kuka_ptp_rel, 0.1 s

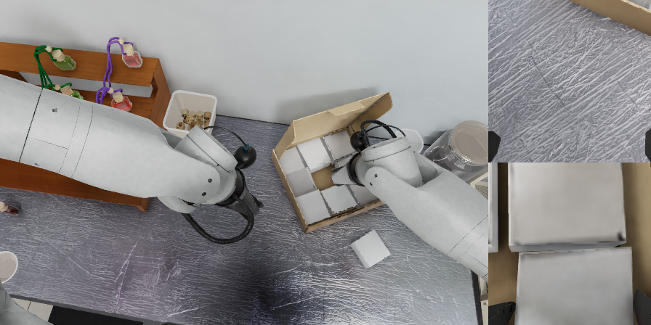R joints -40 -39 15 -97 85 52 -35, 481 -195 37, 41 2 -91, 43 -89 17, 69. L joints 156 53 -135 -126 -138 21 39, 340 59 140, 25 -18 -95, -58 -82 0, 82. Camera 106 9 815, 40 7 -91, 17 -99 0

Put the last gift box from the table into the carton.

R: GRIP(74.4)
L: GRIP(82.1)
